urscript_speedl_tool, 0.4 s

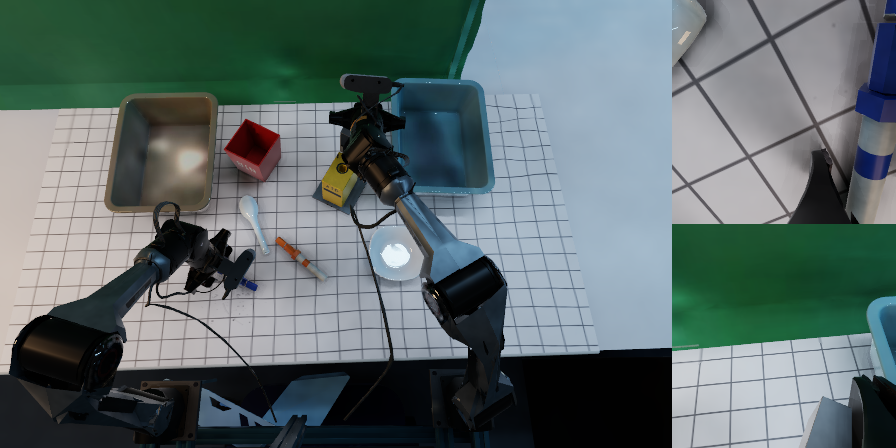R 72 683 490, 8 58 81, 100 -1 -9, 2. L -252 863 194, 0 100 0, -45 0 -89, 43. Camera 878, 1 94 33, 100 -1 0

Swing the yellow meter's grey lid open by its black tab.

speedl(in_tool([0.000, -0.001, 0.000, 0.00, 0.00, 0.00]), a=5) # right
rq_move(251) # right
speedl(in_tool([0.000, 0.000, 0.000, 0.00, 0.00, 0.00]), a=5) # left
rq_move(147) # left
